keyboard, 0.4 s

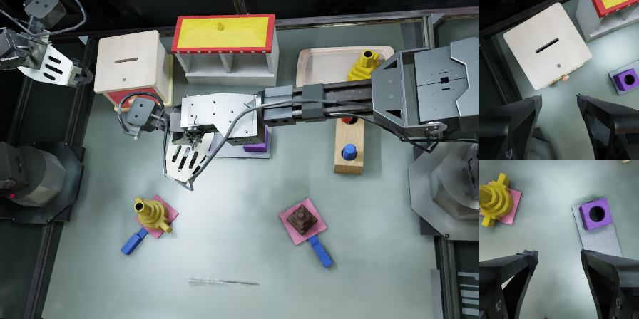R -219 697 279, -31 94 13, 37 0 93, 44. L -438 622 438, 21 90 37, 87 0 -49, 40. Camera 854, -17 92 35, 98 18 0

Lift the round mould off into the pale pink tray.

R> a89 f8 s56 i1 q17 j6
